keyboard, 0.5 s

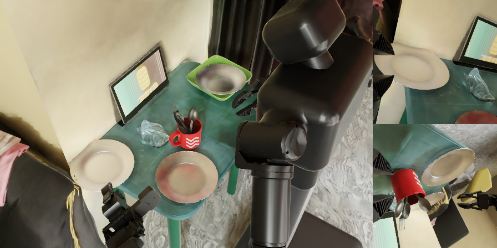R 178 1022 975, -83 35 -44, -49 -83 26, 29. L -227 1047 657, -32 42 85, 56 81 -19, 29. Camera 1138, 0 75 66, 100 0 0

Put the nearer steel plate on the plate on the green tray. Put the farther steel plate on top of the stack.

R> a65 f50 s90 i20 q24 j7 x1 L> a24 f29 w8 k7 e17 j18 x1
